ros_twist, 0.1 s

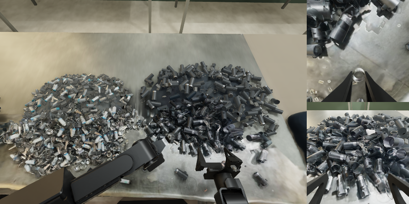R 437 -226 97, 93 0 -38, -1 -100 0, 99. L 437 -3 49, 12 -20 -97, -84 -54 0, 20. Camera 361 13 646, 46 -3 -89, -1 -100 2

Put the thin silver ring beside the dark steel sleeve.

right_twist: {linear: {x: 0.000, y: 0.000, z: 0.000}, angular: {x: 0.00, y: 0.00, z: 0.00}}
right_gripper: {position: 0.099}
left_twist: {linear: {x: -0.113, y: -0.005, z: -0.006}, angular: {x: 0.04, y: -0.02, z: -0.67}}
left_gripper: {position: 0.008}
